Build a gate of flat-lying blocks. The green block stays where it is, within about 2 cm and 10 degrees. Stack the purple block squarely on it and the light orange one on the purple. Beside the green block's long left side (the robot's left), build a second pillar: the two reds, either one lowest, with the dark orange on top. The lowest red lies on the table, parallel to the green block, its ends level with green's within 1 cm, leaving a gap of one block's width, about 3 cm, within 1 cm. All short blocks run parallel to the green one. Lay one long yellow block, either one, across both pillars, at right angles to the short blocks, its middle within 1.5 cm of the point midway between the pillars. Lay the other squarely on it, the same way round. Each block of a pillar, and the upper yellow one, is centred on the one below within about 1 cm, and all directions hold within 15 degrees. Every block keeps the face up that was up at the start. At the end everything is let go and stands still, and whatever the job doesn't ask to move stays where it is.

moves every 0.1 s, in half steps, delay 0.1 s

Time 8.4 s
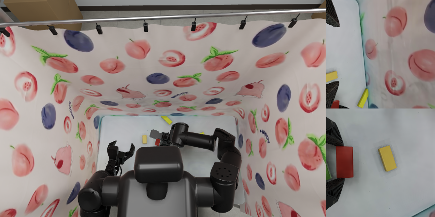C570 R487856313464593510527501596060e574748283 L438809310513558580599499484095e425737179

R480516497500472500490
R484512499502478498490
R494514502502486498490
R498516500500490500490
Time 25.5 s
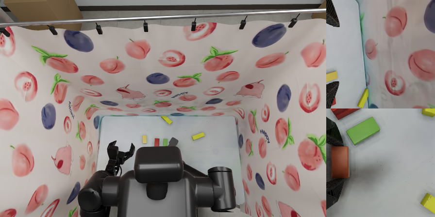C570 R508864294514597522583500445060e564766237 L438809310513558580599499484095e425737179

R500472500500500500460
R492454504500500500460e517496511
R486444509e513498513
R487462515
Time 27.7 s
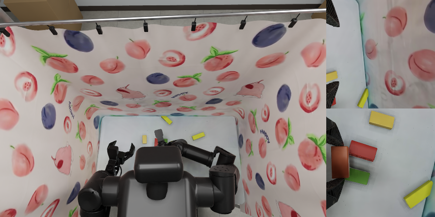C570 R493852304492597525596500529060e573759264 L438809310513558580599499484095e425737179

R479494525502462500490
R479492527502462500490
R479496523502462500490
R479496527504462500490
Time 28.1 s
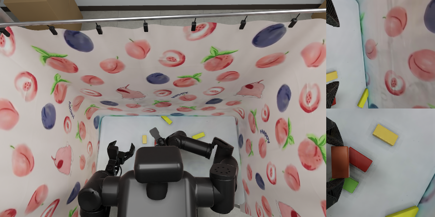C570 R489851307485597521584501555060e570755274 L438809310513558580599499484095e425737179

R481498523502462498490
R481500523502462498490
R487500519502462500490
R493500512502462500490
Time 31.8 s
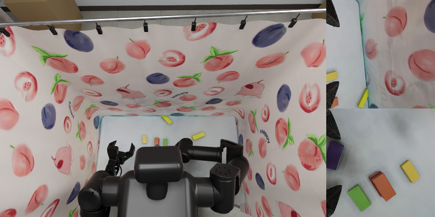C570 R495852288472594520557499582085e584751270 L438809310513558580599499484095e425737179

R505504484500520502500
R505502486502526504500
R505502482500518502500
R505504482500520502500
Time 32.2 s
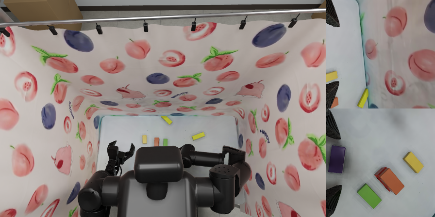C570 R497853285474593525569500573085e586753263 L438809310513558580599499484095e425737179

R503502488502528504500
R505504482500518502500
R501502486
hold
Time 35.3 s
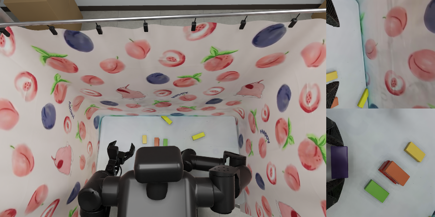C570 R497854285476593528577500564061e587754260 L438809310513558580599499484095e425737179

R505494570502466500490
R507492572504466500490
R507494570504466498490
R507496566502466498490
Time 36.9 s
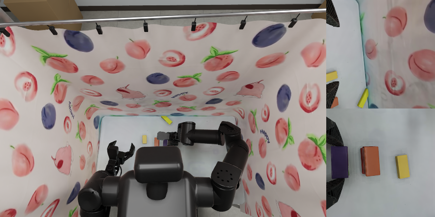C570 R499856312463593503508500600061e581738289 L438809310513558580599499484095e425737179

R498510500500494500519
R500508502500498500519
R498504500500498500517
R502504498500500500508
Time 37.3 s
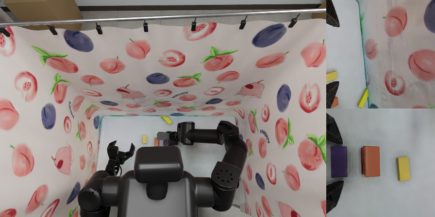C570 R499858312462593502505500600074e580738290 L438809310513558580599499484095e425737179

hold
hold
hold
hold
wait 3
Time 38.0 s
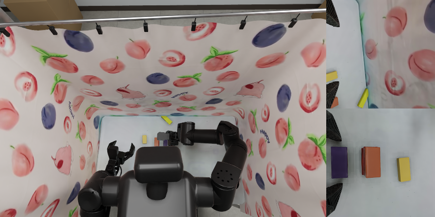C570 R499858312462593502505500600079e580738290 L438809310513558580599499484095e425737179

hold
R500480500
R498462500
R474458509500498506506
R455466516501496512506
R441480513501496514505
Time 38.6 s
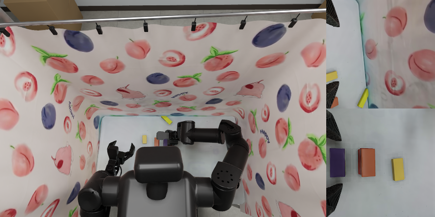C570 R496853312460592501504500600081e581737291 L438809310513558580599499484095e425737179

R439494515503496512500
R436502509501496512500
R436504507499496512500
R436506509499496512500
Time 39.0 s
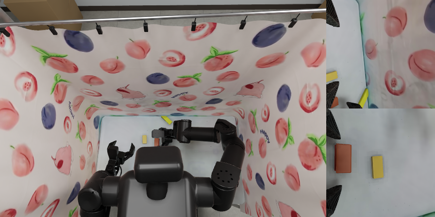C570 R483851315451587501501500600085e576739292 L438809310513558580599499484095e425737179

R434506509501496512500
R440506507501496512500
R450504502498498510500
R462504504498498506500
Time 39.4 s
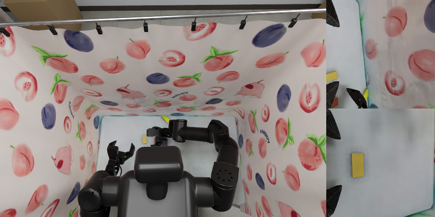C570 R471852317444583500499499600085e568742292 L438809310513558580599499484095e425737179

R476502501
R480502501500500504500
R480502501
R480502501498498504500
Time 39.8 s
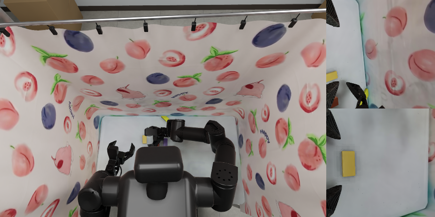C570 R466853318441581499498500600085e564744291 L438809310513558580599499484095e425737179

R480500501
R484502503500500502500
R482500501500498504500
R482500501
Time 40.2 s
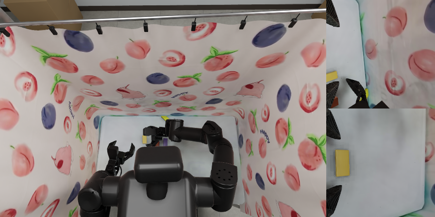C570 R463853318439580498497500600085e562745291 L438809310513558580599499484095e425737179

R488502501
R492498498e498510490
Re502508492
R498500496
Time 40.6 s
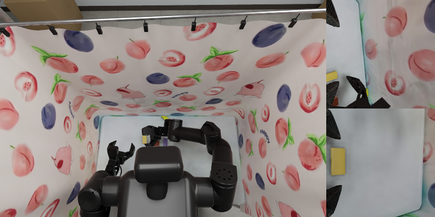C570 R461853319439579498496499600085e560746290 L438809310513558580599499484095e425737179

hold
hold
hold
hold
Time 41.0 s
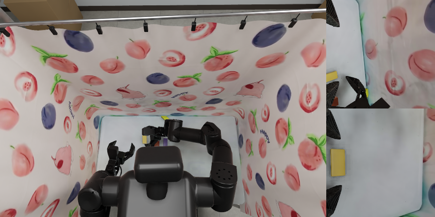C570 R461853319439579498497500600085e560747290 L438809310513558580599499484095e425737179

R498522500
R500546500
R502550494
R502542492
R500526494
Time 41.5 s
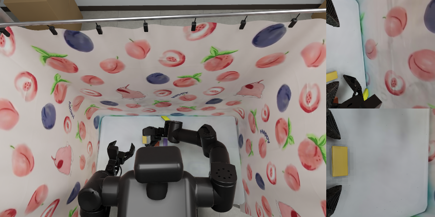C570 R461860319439579498497499600085e555749288 L438809310513558580599499484095e425737179

R500516494
R500508496500500500464
R500506496500500502464
R502504498500500500470
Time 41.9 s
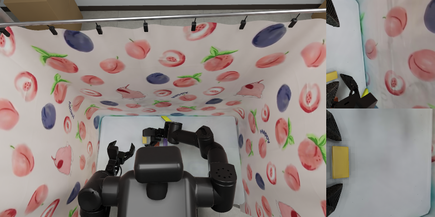C570 R461863319438579498497500600071e552750286 L438809310513558580599499484095e425737179

R502504498498500500487
R502488500500500500460
R504472500500500498460
R508450502500500500460
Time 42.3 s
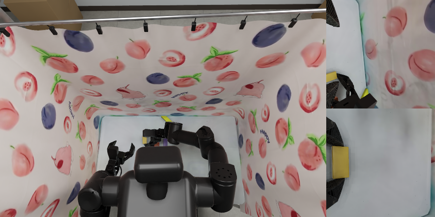C570 R461862318439579498497500600060e554750286 L438809310513558580599499484095e425737179

R514438505e561482511
R512460507e540490502
R504486506
hold
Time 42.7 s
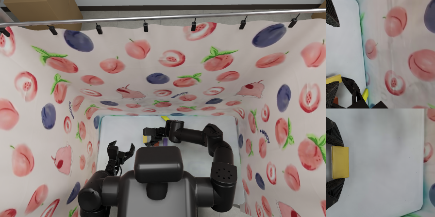C570 R463854318438579498497500600060e563747288 L438809310513558580599499484095e425737179

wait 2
R522484497
R544468492500502500490
R564472497
R570482497500504500490
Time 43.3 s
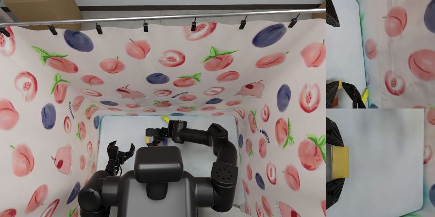C570 R468850316438579498497500600060e569746288 L438809310513558580599499484095e425737179

R574490495500506500490
R572492491
R572496489500506500490
R572498491
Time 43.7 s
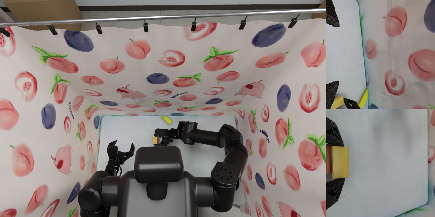C570 R482848315438578500500500600060e582742285 L438809310513558580599499484095e425737179

R544500492
R540504492500502498490
R538502490
R546508492500504500490
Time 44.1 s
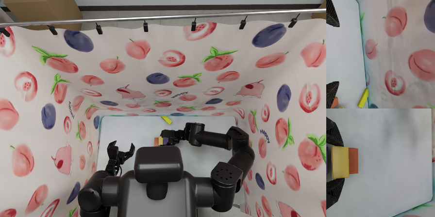C570 R492847313438579501502500600060e589739282 L438809310513558580599499484095e425737179

R526504495
R514514495
R506520498
R508524496
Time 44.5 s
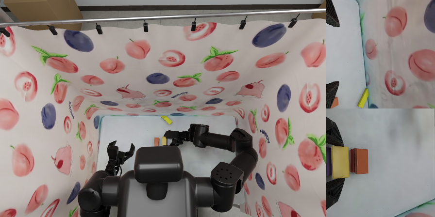C570 R497849313438578503504500600060e592739280 L438809310513558580599499484095e425737179

R504518494
R502516496
R504516498
R504516496
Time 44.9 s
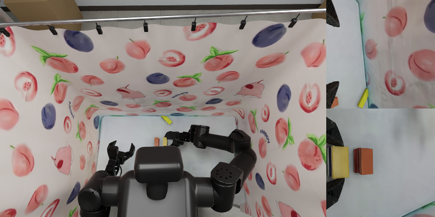C570 R498853312438579503504500600060e591740279 L438809310513558580599499484095e425737179

R502510496
R500506496500500500520
R500506498500500500520
R500504500500500500517
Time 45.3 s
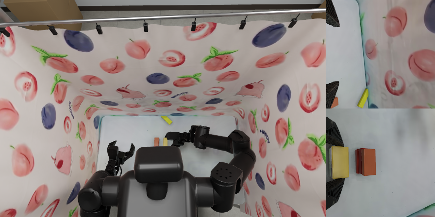C570 R498854312438579503504500600066e591741279 L438809310513558580599499484095e425737179

R498502500500500500508
hold
hold
hold
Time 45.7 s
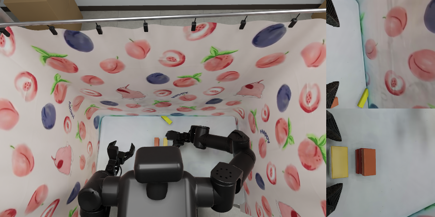C570 R498855312438579503504500600079e591741279 L438809310513558580599499484095e425737179

hold
R500480500500502500500
R500460502500504500500
R505460532502518500476
R511468560502530500476
R515484565500532500481
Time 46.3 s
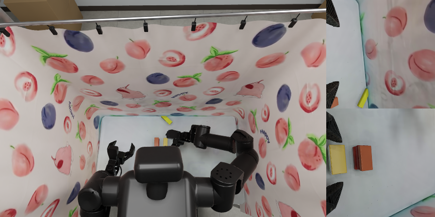C570 R499849315439579508513500599069e593739279 L438809310513558580599499484095e425737179

R515496565500532502492
R515506565500532500500
R513508563500532500500
R511506566500532500500
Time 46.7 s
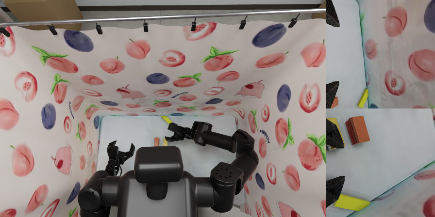C570 R502848329443579522536500593055e593740278 L438809310513558580599499484095e425737179

R515508563500534500500
R511506560500530500500
R508508548498524500500
R506504540500520500500
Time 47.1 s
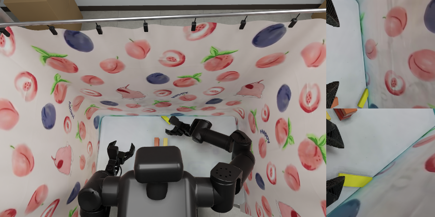C570 R505850342449579535556500583055e589743278 L438809310513558580599499484095e425737179

R503502522500512500500
R503502516500510500500
R505502522500512500500
R503502520500510500500
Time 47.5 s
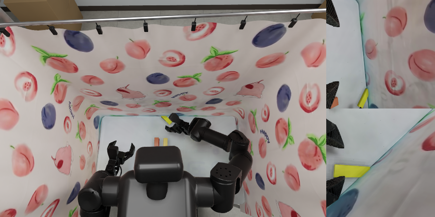C570 R506850347453579540564500577055e587744279 L438809310513558580599499484095e425737179

R503502516500508500500
R503502514500508500500
R505502516500508500500
R503502514498508500500
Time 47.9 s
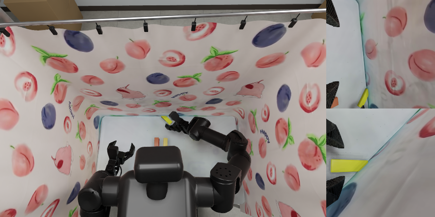C570 R507851351455579543568499573055e586745279 L438809310513558580599499484095e425737179

R503502514500506500500
R500500508
hold
hold
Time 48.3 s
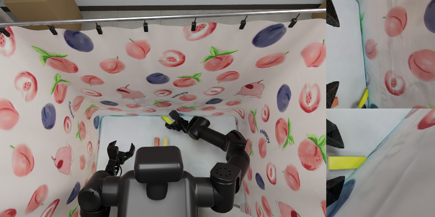C570 R507851352457579544571500571055e584746279 L438809310513558580599499484095e425737179

hold
R502522502
R502546502
R500550494
R496540494
R496524496
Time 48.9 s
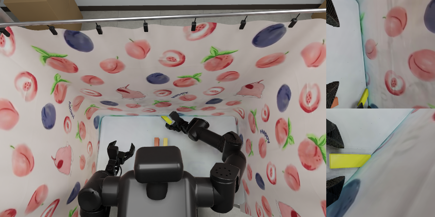C570 R508858353457578544571499570055e580748279 L438809310513558580599499484095e425737179

R498516496
R498508496498500500460
R498506498498500500460
R498502498498500500460
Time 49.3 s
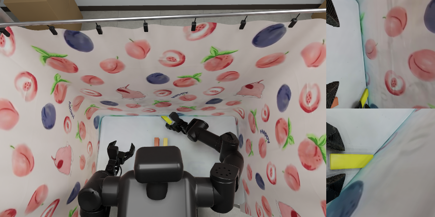C570 R507861353457579544571499570038e578750279 L438809310513558580599499484095e425737179

R500502498500500500472
R502486498500500500471
R502472498500500500471
R487450471
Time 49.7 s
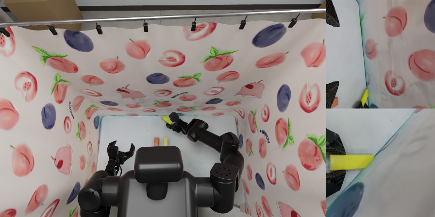C570 R507860352457579544571500570030e579749278 L438809310513558580599499484095e425737179

R473436441
R478460451
R495490482
R504502500
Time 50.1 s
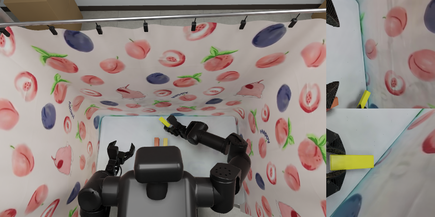C570 R503851344457579544571500571030e586747276 L438809310513558580599499484095e425737179

hold
hold
R497494476500484500490
R492488454500470500490
R494484448500466500490
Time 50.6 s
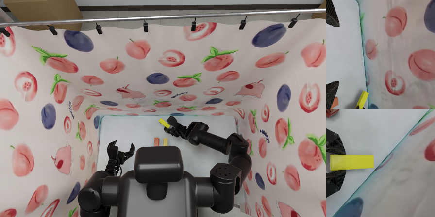C570 R503851341453579540565500576030e588746276 L438809310513558580599499484095e425737179

R494482450500466500490
R494482450500466500490
R492480450502464500490
R492482450502464500490
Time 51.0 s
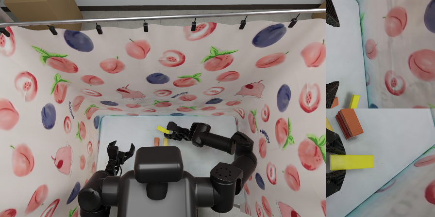C570 R501848329445579527544501590030e592742276 L438809310513558580599499484095e425737179

R492484450500466500490
R495488472500480500490
R495492478502482500490
R495494470502478500490
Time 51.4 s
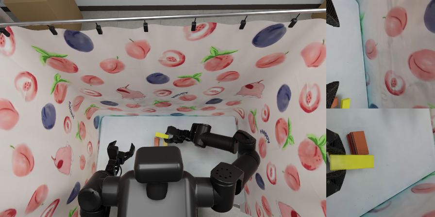C570 R499846320440579515525500597030e595739278 L438809310513558580599499484095e425737179

R495494468500480500490
R497494482500488500490
R498502490500490500490
R498510490500490500490
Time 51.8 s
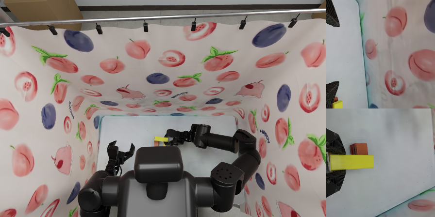C570 R498846315439579508514500599030e595738278 L438809310513558580599499484095e425737179

R498512492500492500490
R498512492500492502490
R498512492500492500490
R500514490500492498490
